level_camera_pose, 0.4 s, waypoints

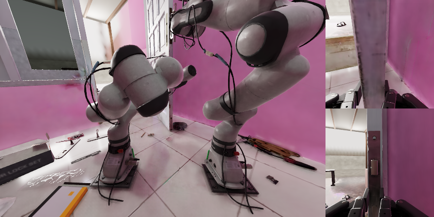R 99 -383 915, -32 -16 93, 94 1 33, 21. L 71 77 986, -31 31 90, 95 1 32, 39. Camera 537, -1 28 96, 100 2 0
R525404479468484593594501533021 L518519496469531590595501532039

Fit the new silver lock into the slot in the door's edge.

R522404485468483593595501533000 L517518497469531590595501532000
